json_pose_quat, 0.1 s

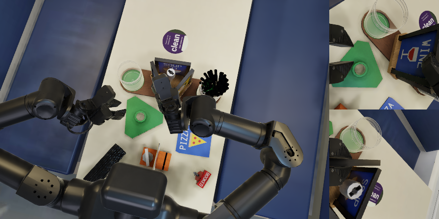R 445 22 209, 58 38 -72, 54 -84 0, 14. L 320 155 163, 32 -30 -90, -67 -74 1, 29. Camera 166 -68 1259, 17 4 -98, 22 -98 -1
{"right": {"position": [0.445, 0.022, 0.209], "rotation": [0.106, -0.891, -0.262, -0.356], "gripper": 0.014}, "left": {"position": [0.320, 0.155, 0.163], "rotation": [0.084, 0.909, -0.351, 0.209], "gripper": 0.029}}

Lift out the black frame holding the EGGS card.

{"right": {"position": [0.450, 0.021, 0.212], "rotation": [0.109, -0.890, -0.261, -0.357], "gripper": 0.000}, "left": {"position": [0.320, 0.154, 0.164], "rotation": [0.084, 0.909, -0.351, 0.210], "gripper": 0.030}}
